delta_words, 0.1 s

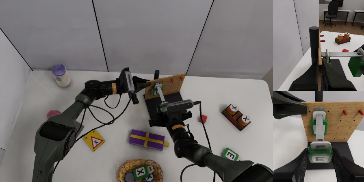R 107 815 349, -21 49 84, 97 0 24, 44. L 40 782 445, 95 20 25, 25 0 -97, 5. Camera 942, -1 89 46, 100 1 0

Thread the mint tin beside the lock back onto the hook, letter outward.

R left 7 up 1 away 21 ccw 1 close 44 L right 1 tipaway 0 close 5
